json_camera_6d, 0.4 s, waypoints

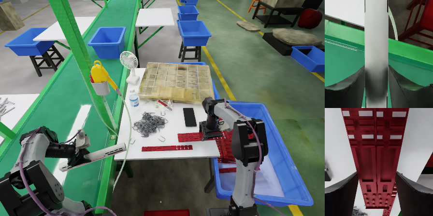R 237 161 890, 9 69 72, 6 72 -69, 56. L -350 234 723, 69 27 67, 34 70 -63, 32. Camera 816, -1 -69 -73
{"right": {"position": [0.237, 0.161, 0.890], "rotation": [0.994, -0.103, -0.021, 0.060, 0.719, -0.692], "gripper": 0.056}, "left": {"position": [-0.350, 0.234, 0.723], "rotation": [0.636, -0.664, -0.392, 0.342, 0.699, -0.628], "gripper": 0.032}}

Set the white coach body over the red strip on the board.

{"right": {"position": [0.197, 0.146, 0.912], "rotation": [0.994, -0.101, -0.031, 0.053, 0.731, -0.681], "gripper": 0.015}, "left": {"position": [-0.289, 0.240, 0.730], "rotation": [0.647, -0.625, -0.437, 0.214, 0.699, -0.683], "gripper": 0.000}}
